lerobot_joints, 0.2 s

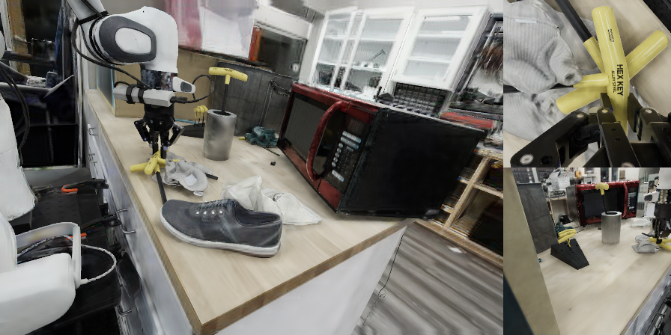R joints -6 -18 7 -166 -6 149 -40, 345 -12 45, 2 -9 -100, -69 72 -8, 20. Camera 129 -654 313, 61 70 -38, 79 -59 19
{"j1.pos": -6.2, "j2.pos": -18.0, "j3.pos": 6.6, "j4.pos": -166.3, "j5.pos": -5.8, "j6.pos": 148.7, "j7.pos": -39.8, "grip.pos": 23}

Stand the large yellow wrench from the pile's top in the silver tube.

{"j1.pos": -5.4, "j2.pos": -22.8, "j3.pos": 5.4, "j4.pos": -166.3, "j5.pos": -4.3, "j6.pos": 143.6, "j7.pos": -41.2, "grip.pos": 0}
